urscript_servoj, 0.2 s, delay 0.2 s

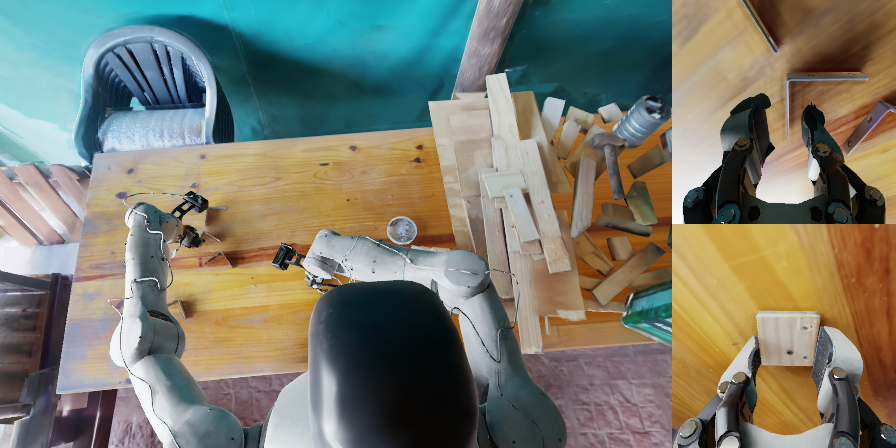R joints -10 -87 -10 -69 -13 9 66, 404 79 15, 8 16 -98, 89 -46 0, 49. L joints 26 -53 -39 -36 38 -41 -62, 543 436 18, 17 -12 -98, -56 -83 0, 27. Camera 79 30 1180, 38 -2 -92, -8 -100 -2
servoj([-0.1768, -1.5235, -0.1752, -1.2112, -0.2193, 0.1545, 1.1511]) # right
rq_move(151) # right
servoj([0.4486, -0.9334, -0.6779, -0.6218, 0.6677, -0.7231, -1.0735]) # left
rq_move(198) # left

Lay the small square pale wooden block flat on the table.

rq_move(116) # right
servoj([0.4486, -0.9345, -0.6775, -0.6216, 0.6694, -0.7294, -1.0733]) # left
rq_move(255) # left
